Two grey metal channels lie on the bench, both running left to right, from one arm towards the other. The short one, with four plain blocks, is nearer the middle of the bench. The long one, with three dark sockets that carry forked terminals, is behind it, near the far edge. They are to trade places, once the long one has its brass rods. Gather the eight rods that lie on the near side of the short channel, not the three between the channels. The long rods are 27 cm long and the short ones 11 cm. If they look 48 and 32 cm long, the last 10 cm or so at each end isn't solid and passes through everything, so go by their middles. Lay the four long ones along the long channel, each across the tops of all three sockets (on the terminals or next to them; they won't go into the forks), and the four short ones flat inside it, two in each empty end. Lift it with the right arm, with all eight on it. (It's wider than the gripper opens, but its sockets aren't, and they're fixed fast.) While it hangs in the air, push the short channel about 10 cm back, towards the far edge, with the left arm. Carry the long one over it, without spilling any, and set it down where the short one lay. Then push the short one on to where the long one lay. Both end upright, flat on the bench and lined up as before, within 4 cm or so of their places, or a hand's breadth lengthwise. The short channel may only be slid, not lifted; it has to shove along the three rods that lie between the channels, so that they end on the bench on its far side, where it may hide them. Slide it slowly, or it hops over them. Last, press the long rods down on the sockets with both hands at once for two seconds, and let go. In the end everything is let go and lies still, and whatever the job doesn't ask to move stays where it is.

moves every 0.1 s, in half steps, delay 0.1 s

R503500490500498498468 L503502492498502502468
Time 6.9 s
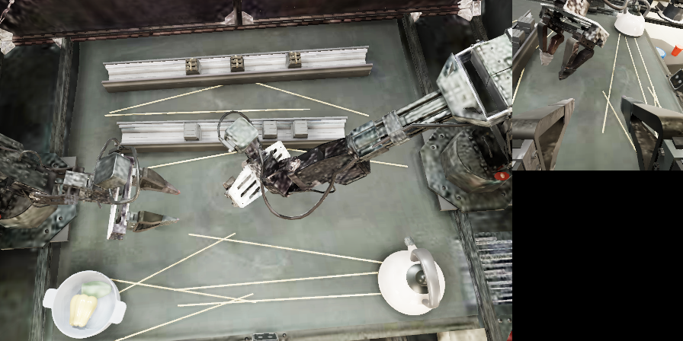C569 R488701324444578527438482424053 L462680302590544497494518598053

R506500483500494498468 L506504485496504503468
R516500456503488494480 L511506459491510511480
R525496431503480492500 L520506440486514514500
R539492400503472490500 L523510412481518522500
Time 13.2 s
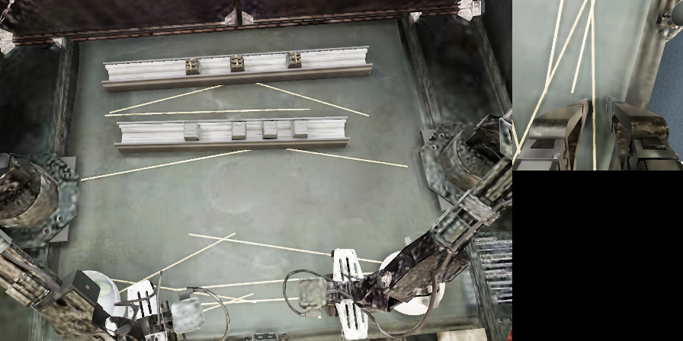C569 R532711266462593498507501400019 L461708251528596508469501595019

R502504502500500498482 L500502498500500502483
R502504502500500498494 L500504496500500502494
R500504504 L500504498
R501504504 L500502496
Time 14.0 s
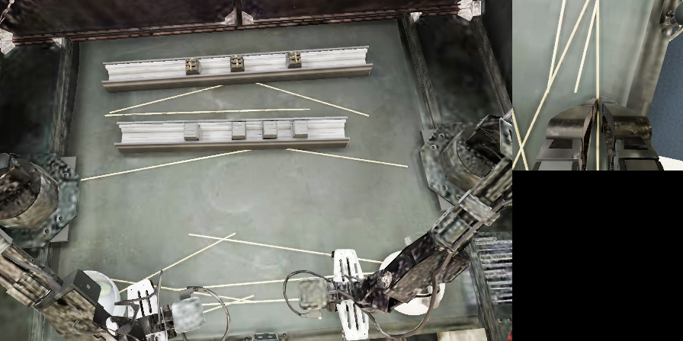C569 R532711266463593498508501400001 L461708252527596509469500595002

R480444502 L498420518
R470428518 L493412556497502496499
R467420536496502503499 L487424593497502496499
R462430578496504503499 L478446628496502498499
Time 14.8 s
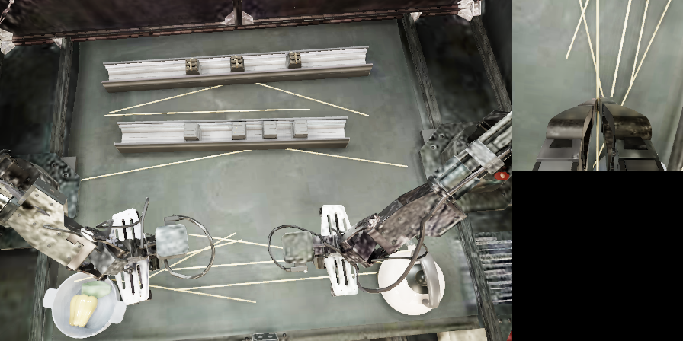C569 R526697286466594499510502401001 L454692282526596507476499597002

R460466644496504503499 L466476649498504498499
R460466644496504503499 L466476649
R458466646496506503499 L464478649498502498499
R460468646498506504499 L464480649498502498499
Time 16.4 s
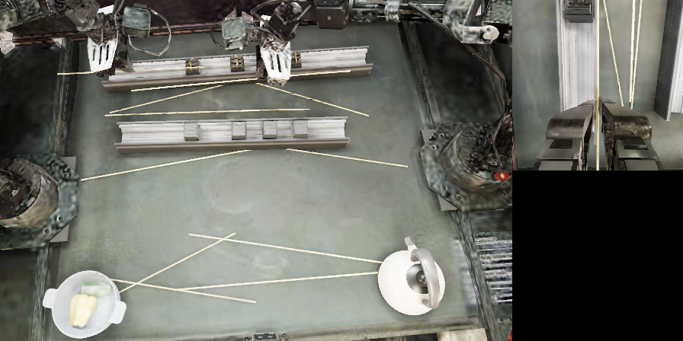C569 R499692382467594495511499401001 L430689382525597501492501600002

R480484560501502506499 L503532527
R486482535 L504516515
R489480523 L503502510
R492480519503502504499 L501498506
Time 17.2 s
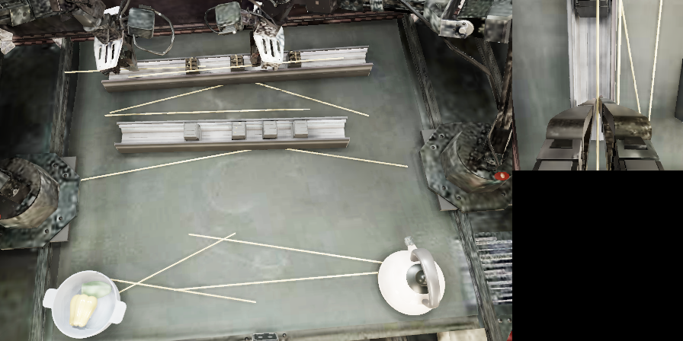C569 R496692389467594495511499401001 L430694386526597501492501600002

R498484516
R499486512
R501490508
R501492504
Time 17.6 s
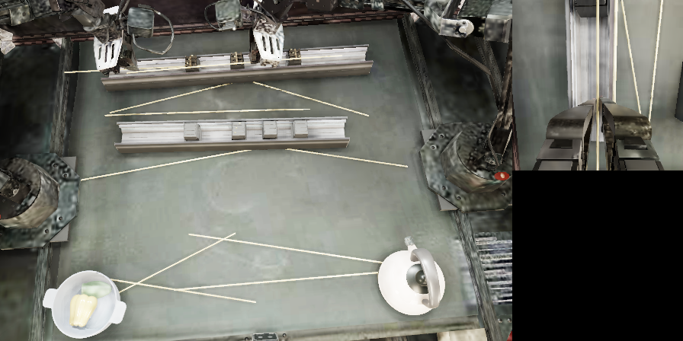C569 R496692391465594496511500401001 L430694387526596501492501600002

R500492500
R500496500
R500496498
R500498496
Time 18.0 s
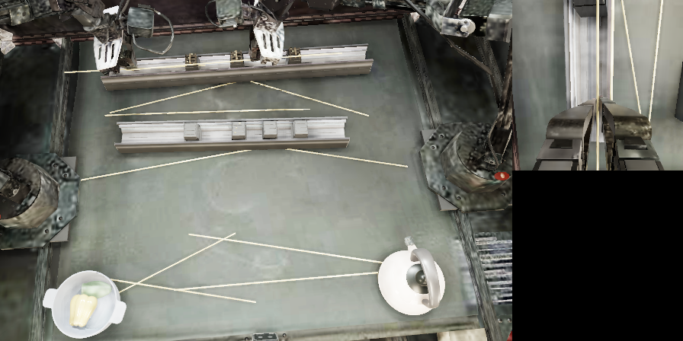C569 R496691392464593497510500400001 L430694387526596501492501600002

R500498496 L500498502
L502498500
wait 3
R500508500 L500506502502502498499
R500514500500502498499 L500516502
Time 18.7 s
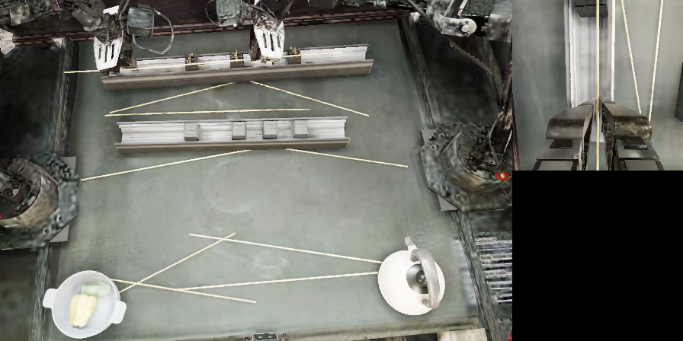C569 R496690392464593497510500401001 L430694387526596501492501600002

R500524500 L498530502
R500530500 L495546495
R500532498 L495548489
R502540496 L493542489
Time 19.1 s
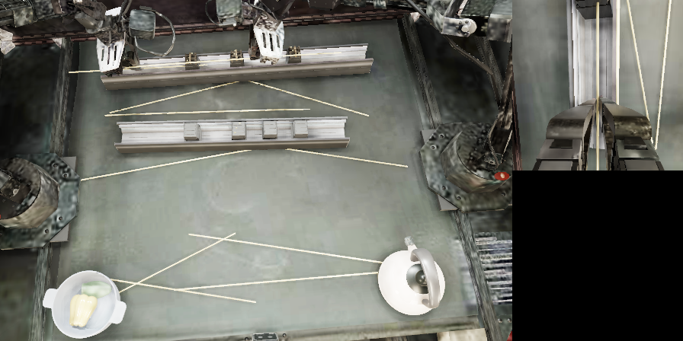C569 R496690392463593498509501400001 L430697388528596503493499600002

R503538494 L493532489
R505536495 L493522489
R505534495497498496499 L493516489
R505532495497498496499 L494514487
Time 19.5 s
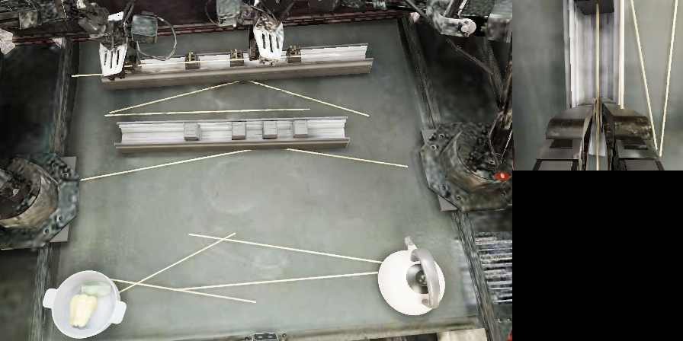C569 R495691392462593498508501400001 L431700388528596504493498600002

R504532497497500494499 L494514487
R506530497499500494499 L494514487
R506524499 L495512491
R504514499 L497508494
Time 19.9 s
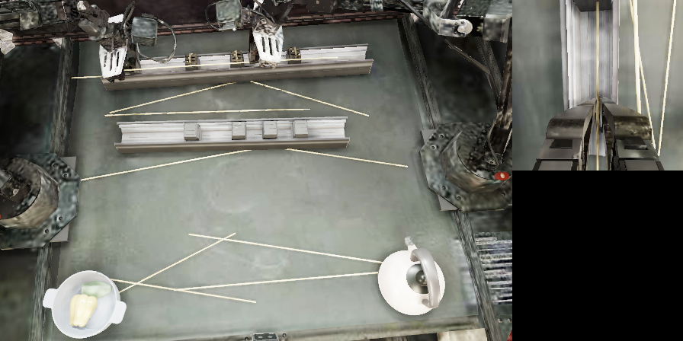C569 R495693392464593497509500400001 L430701387527596502493500600002

R502508502
R504506502
R501502504
R503502504
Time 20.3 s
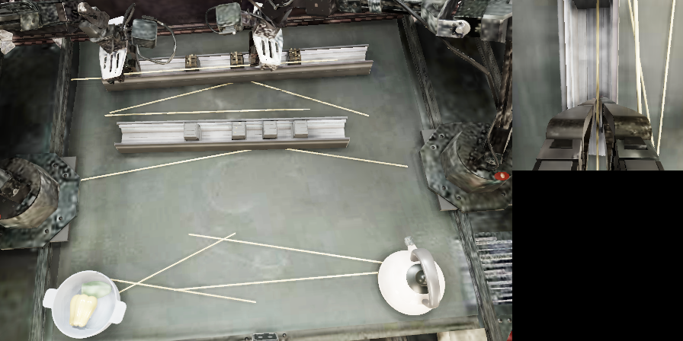C569 R496695391465593497509500400001 L430702387527596502493500600002

R501500504
R503502504
R501500504
hold
R501500504
R501500504
R501500504
hold
hold
R501500504
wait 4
R500494502
R502486502
R500478502
R498474500 L500502500
R496470501 L500504496
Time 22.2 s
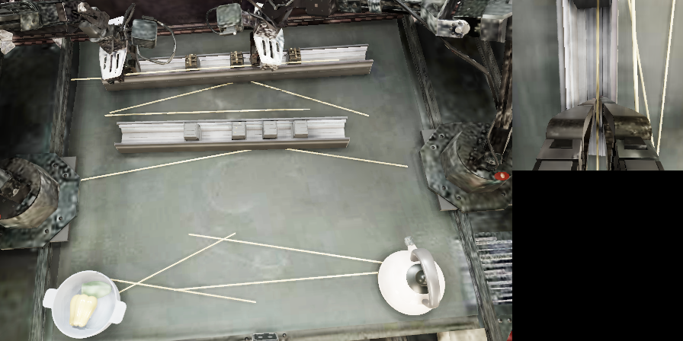C569 R496695391466594497509500400001 L430702387527596502493500600002

R494468499 L499506496
R492470499 L501508492
R492472499 L501508492
R490470501501500506499 L501510490
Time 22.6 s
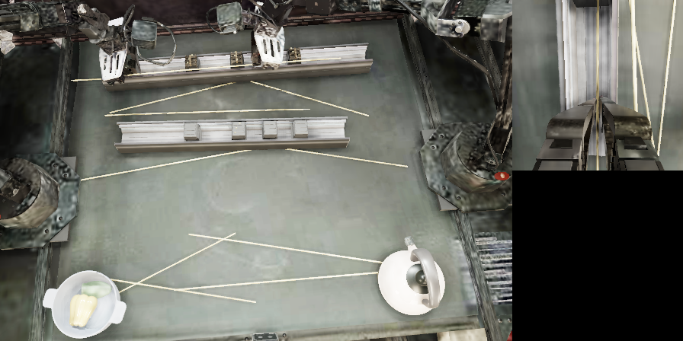C569 R497695392467594496509499400001 L430703387527596502492500600002

R490470501501500506499 L501510490
R491474495 L501508490
R489476491 L503506492
R489480491 L503506492
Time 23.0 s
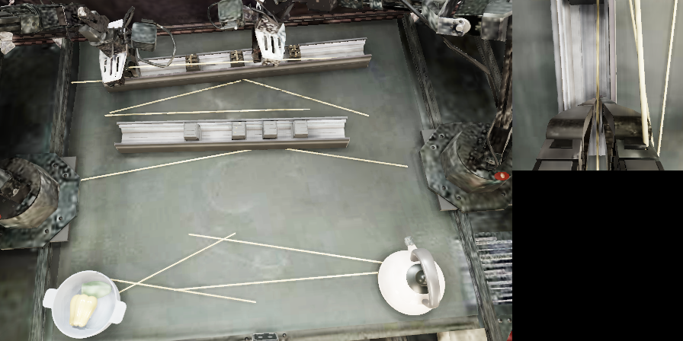C569 R497693393467594497508500400002 L429704386527596503492500600002

R489488489 L503504492
R494498487 L505502495
R495506489 L502500496
R498508488 L505502495
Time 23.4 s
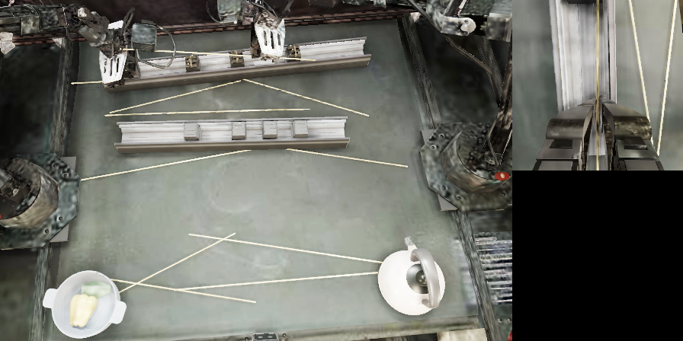C569 R496690394464593498508501400002 L429704386527596502492500600002

R498508488 L505502495
R499508492 L505500495
R501508494 L503500494
R500506498 L503502494
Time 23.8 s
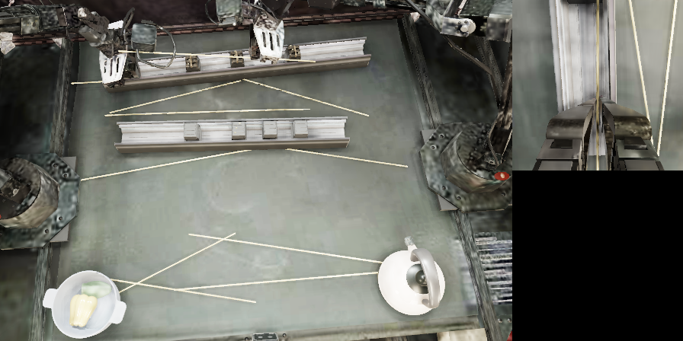C569 R496690392464593498509501400002 L429704386527596502492500600002

R502508498 L502502496
R502508498
R502506498
R502508500
R502506500
R502508498
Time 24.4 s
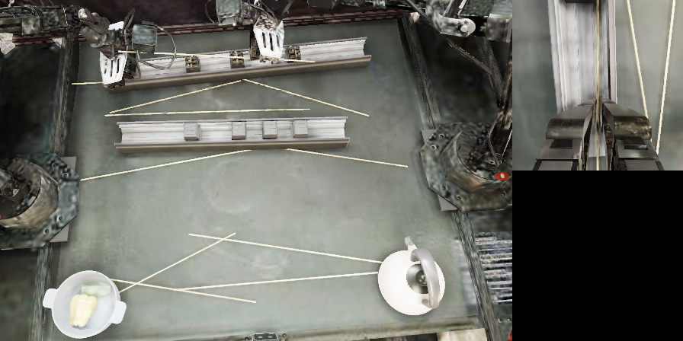C569 R496690392464593497509501400002 L429704385527596502492500600002

R500504498
hold
hold
hold
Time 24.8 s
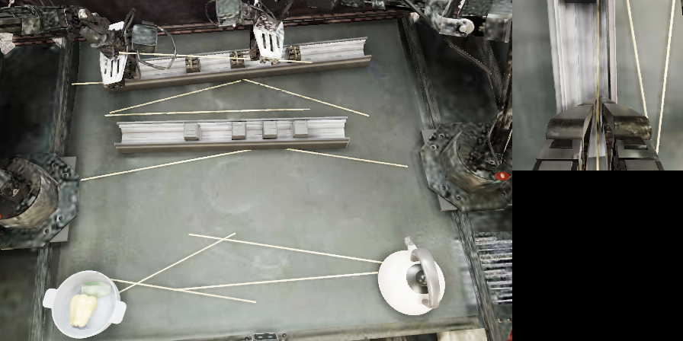C569 R496691392465594497509500400002 L429704385527596502492500600002

hold
R500494500500500496499 L500498502
R500490500501500490499 L500496504
R498482500502500486499 L499494506500496500499
R496476501502500484499 L501492510
R496476503502498482499 L501488512500494500499
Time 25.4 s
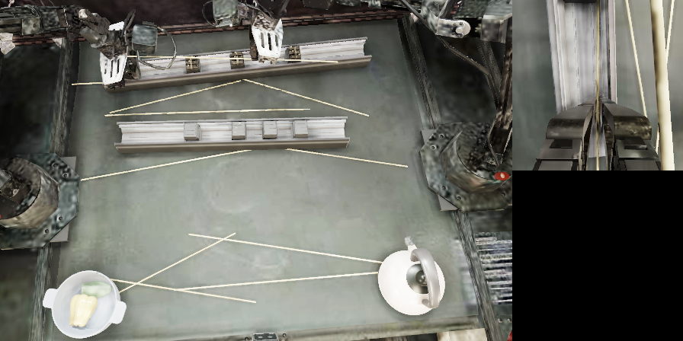C569 R497690392471596497508499400002 L429704385527596502492500600002

R495478507504498482499 L500486514502494500499
R496486516504500482499 L500486516502494500499
R496490520504500482499 L500486518502494500499
R496492520502500484499 L502484518504494499499
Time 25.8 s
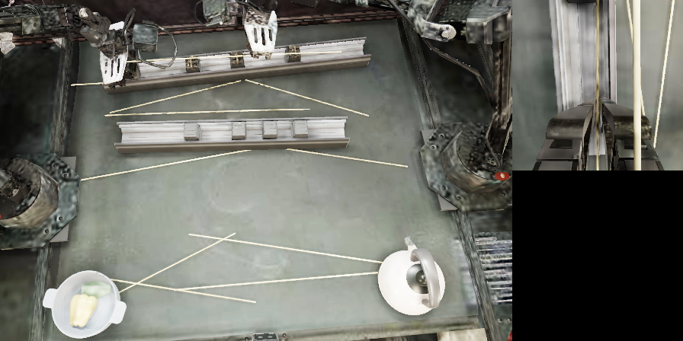C569 R497688393483598498508499400002 L429704385526597501490502600002

R498494520504500486499 L500486520504494499499
R498492514503498492499 L502488520504496499499
R497492508 L502488518504496499499
R497492506 L500488520506496499499
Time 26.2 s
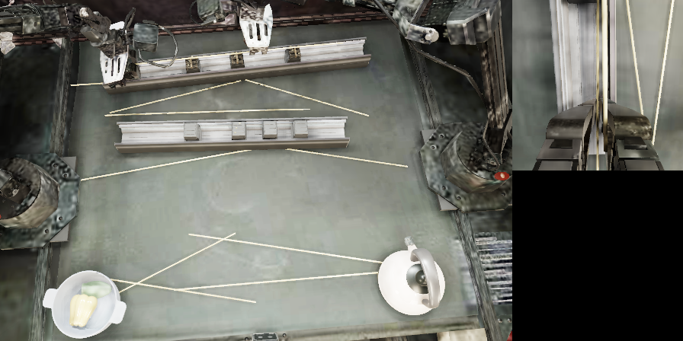C569 R497688395491600498508499400001 L430703385526597500490502599002

R495492505 L498490516
R495492505 L498492514
R498492504 L499492510
R498492504 L497494506
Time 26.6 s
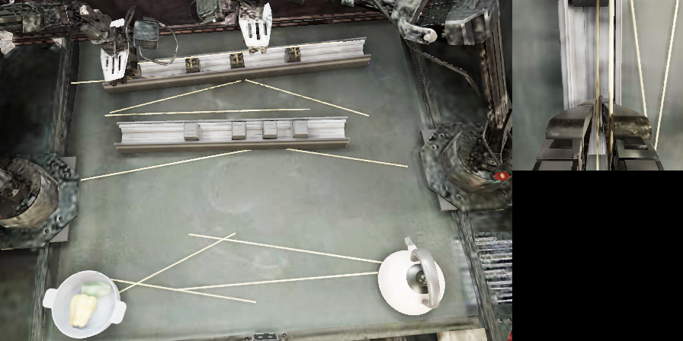C569 R497687395491600498508499400001 L430703386526596502489501599002

R498496502 L498498502
R500494502 L498496504
R500496500 L498496502
hold
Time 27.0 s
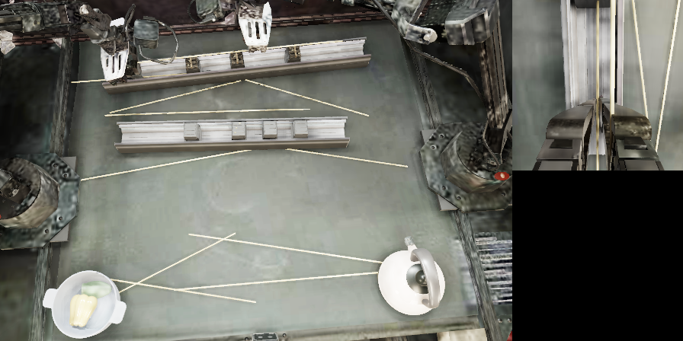C569 R497687396490600499509499400001 L430702387526596503488500599002

R500496500
hold
hold
R500506500
R502514498500500498499
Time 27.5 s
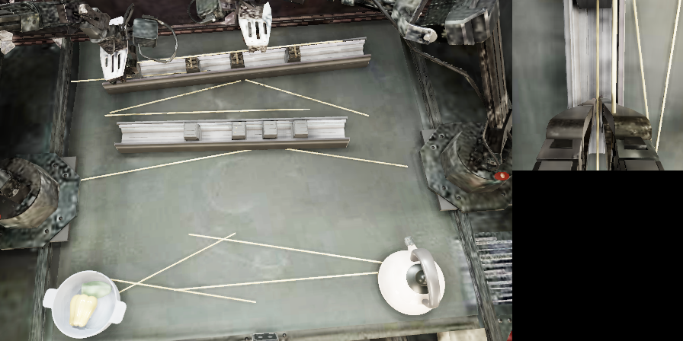C569 R497687396490600499509500400001 L430702387526596503488500599002

R504524499
R506534497
R506536497
R504538497
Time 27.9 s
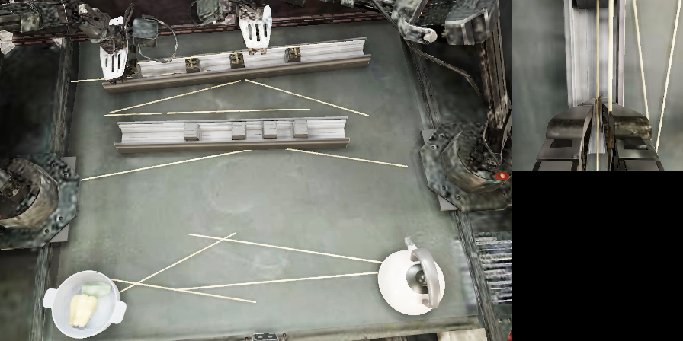C569 R497689396490599499509500400001 L430702387526596503488500599002

R504536499
R504536497
R504530497
R506528497
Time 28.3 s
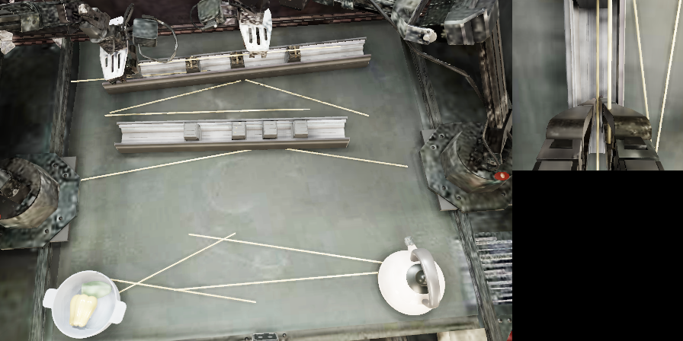C569 R497691396489599500509501400001 L430702387526596503488500599002

R504528497
R504530497
R504530497499500494499
R506530497
R504530497
R505530495
R505530495
R505530495497500494499
R505530495
R505530495
R505530495497502494499
R504528497
R505530495497500494499
R505530495
R504518497
R504504499
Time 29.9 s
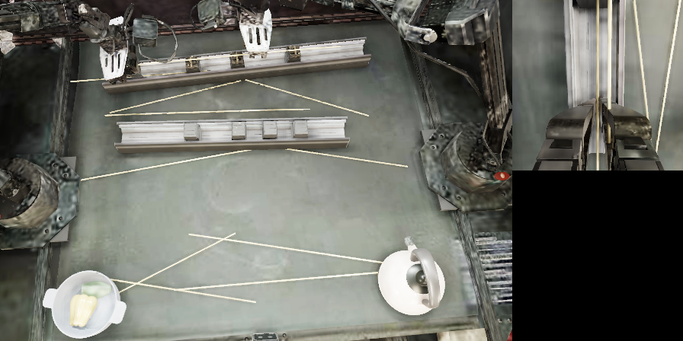C569 R497691396489599500509501400001 L430702387526596503488500599002

R502488498
R500470502
R510476515500500500499
R521488529
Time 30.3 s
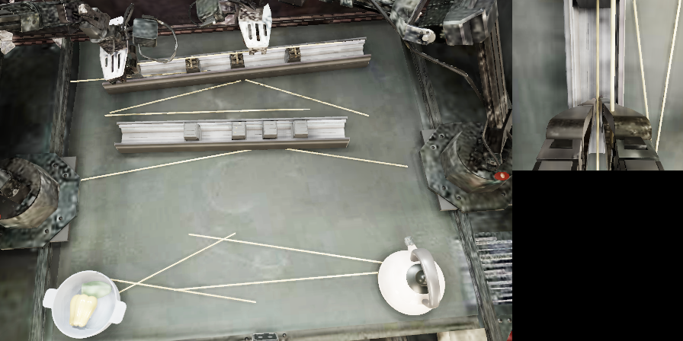C569 R497688396492600499510500400001 L430702387526596503488500599002

R530498538500500504499
R537502545
R528512534
R516520520
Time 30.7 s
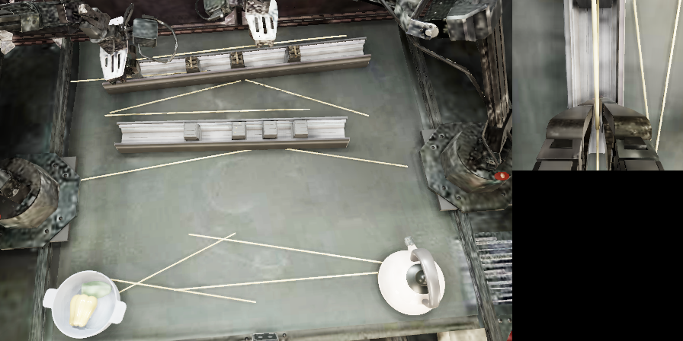C569 R500689401490600499511500401001 L430702387526596503488500599002

R509524505
R506526497
R507526495
R505522493
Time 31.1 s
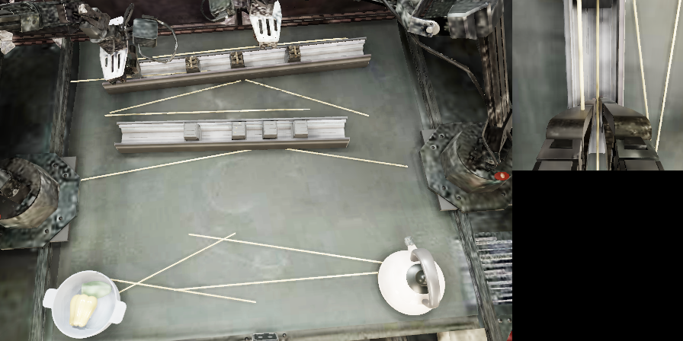C569 R502693402490599499510500401001 L430702387526596503488500599002

R505514493
R503508494
R503504494
R501502494
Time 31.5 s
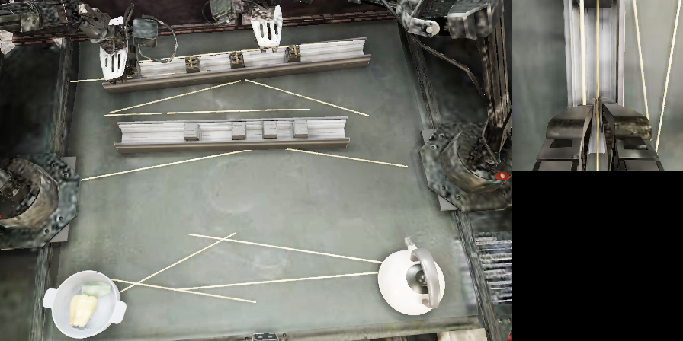C569 R502695402490599499510500400001 L430702387526596503488500599002

R502502496
R502502496
R500500496
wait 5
R500500500500500500514 L500502500500500500514
R500500500500500500513 L500500500500500500508
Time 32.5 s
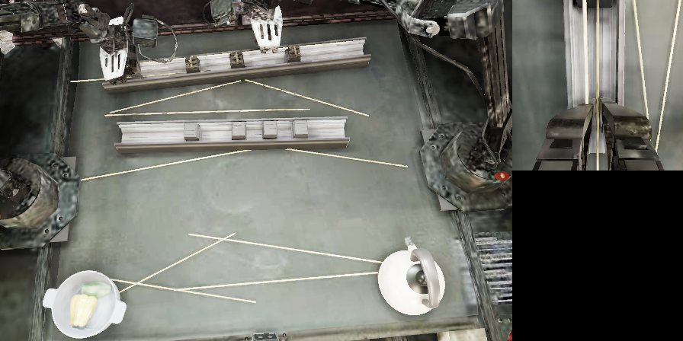C569 R502695402490599499510500401003 L430702387526596503488500599003

R500498500500500500509 L500500500500500500505
hold
hold
hold
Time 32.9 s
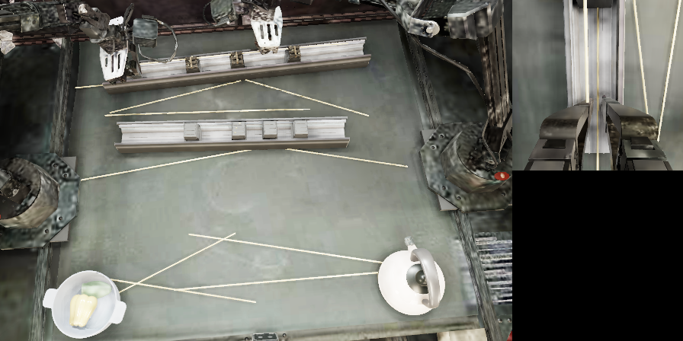C569 R502695402490599499510500401013 L430702387526596503488500599009

hold
R500488500 L500488500
R500478500 L500474500
R504460486502502502500 L502440500
R505450472501502504500 L504410502
R515462431501504506508 L512408481502504498500
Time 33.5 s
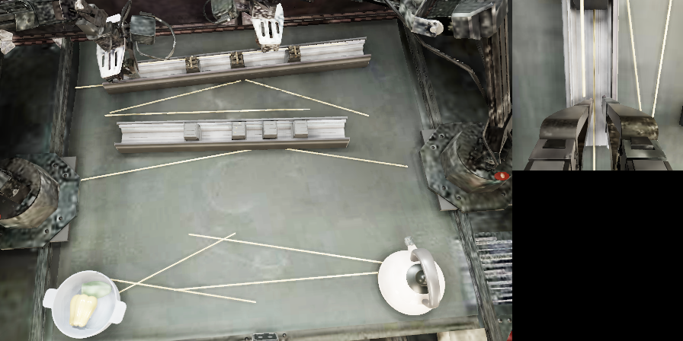C569 R503691400490599499509500400013 L429697386526597502488502599009

R525482398501504508508 L518420456504506499500
R530496373501506508505 L531450413504508499513
R533500363499506510500 L537476378502510500513
R537506360499506510500 L540496354500512500508
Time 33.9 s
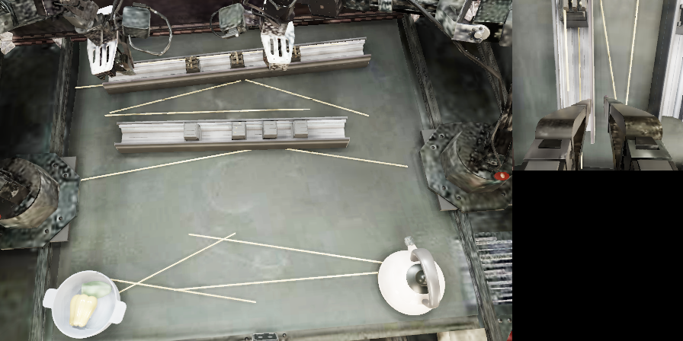C569 R507687383485599500505501400020 L432685376527596503489500599017

R539510362499506508500 L541504348500514500500
R539512362501506508500 L539506346500514500500
R539514364501504508500 L539508346500514500500
R539518364501504508500 L537512345500514500500
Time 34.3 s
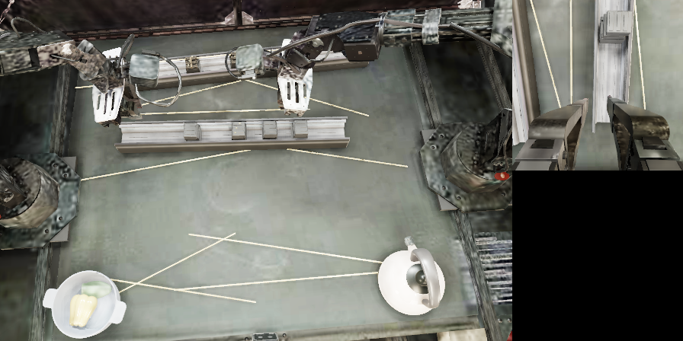C569 R513686358478598501499500400020 L439684349528596501495501600021

R541522364501504506500 L539516348502514502500
R541528366501504506500 L537522349502514502500
R541534364501504506500 L539524350502516500500
R539540366501504506500 L537528349502516500500
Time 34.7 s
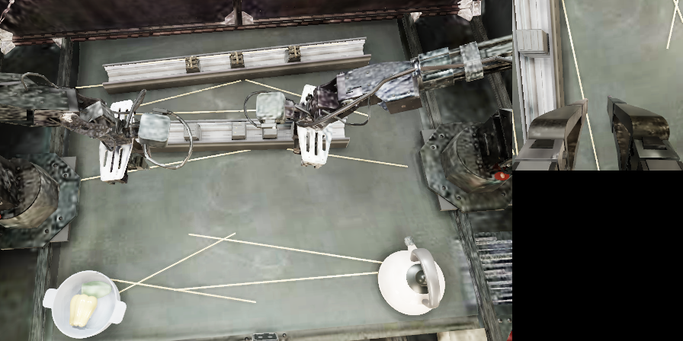C569 R520687333472596502494500400020 L447686322528596498500502600021

R539540366501502506500 L537532349504516502500
R538542368503502504500 L538532352504516502500
R538544368503500504500 L547526351504516500500
R538550374505500505500 L549526351502514498500
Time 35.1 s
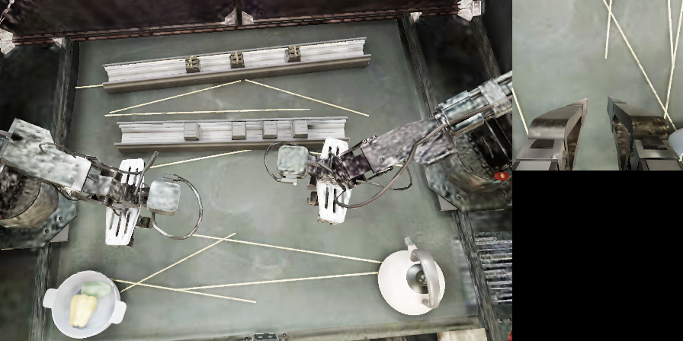C569 R526691309467594502488498401020 L452691295527596497507502600021

R539560378506500503500 L549528351502514498500
R529574411506498501500 L541544376502512498500
R518584440508496501500 L534560405502510498500
R507578477506498499500 L523562446502506498500
